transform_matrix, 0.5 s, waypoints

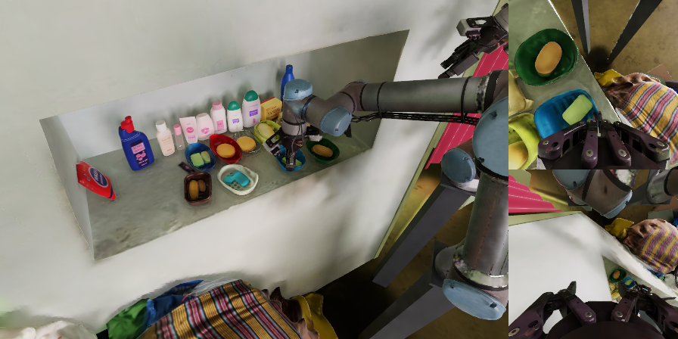R 264 -149 322, 47 -1 -88, 2 100 1, 88. L 604 174 35, -1 1 -100, -41 91 1, 4. Camera 393 834 757, 32 -60 -73, -88 -47 0
right matrix: -0.882 0.024 0.471 0.264 0.024 1.000 -0.006 -0.149 -0.471 0.006 -0.882 0.322; gripper: 0.088
left matrix: -0.914 -0.405 -0.008 0.604 -0.405 0.914 0.005 0.174 0.005 0.008 -1.000 0.035; gripper: 0.004

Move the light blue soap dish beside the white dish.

left matrix: -0.914 -0.405 -0.002 0.601 -0.405 0.914 0.004 0.177 0.001 0.004 -1.000 0.076; gripper: 0.000
